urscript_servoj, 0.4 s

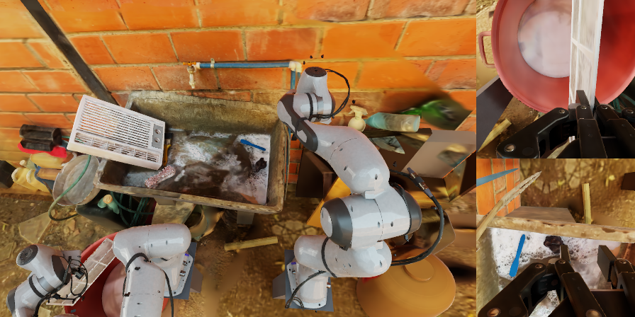R joints -7 -9 19 -119 3 110 -83, 495 -197 338, -1 -1 -100, -100 -3 1, 38. L joints 11 -71 104 -146 91 112 76, -78 698 -4, -1 -2 -100, 50 86 -3, 5. Camera -181 21 1240, 51 2 -86, 7 -100 2
servoj([-0.1217, -0.1629, 0.3240, -2.0827, 0.0531, 1.9165, -1.4497]) # right
rq_move(147) # right
servoj([0.1868, -1.2384, 1.8237, -2.5490, 1.5807, 1.9606, 1.3243]) # left
rq_move(240) # left

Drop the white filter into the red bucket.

servoj([0.0633, -1.3192, 2.0160, -2.4646, 1.7583, 2.0416, 1.2564]) # left
rq_move(255) # left
